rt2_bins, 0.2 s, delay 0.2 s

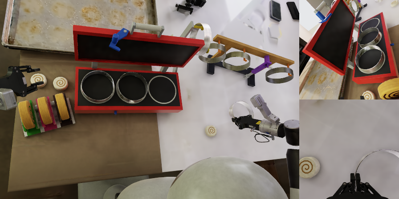R 300 -491 59, 41 23 -88, 49 -87 0, 3. L 438 339 211, 49 -74 -47, -80 -17 -57, 34. Camera 153 203 864, 29 -31 -91, -11 -95 29

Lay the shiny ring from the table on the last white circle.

0 128 128 137 128 128 128 255 128 128 128 128 128 128 133
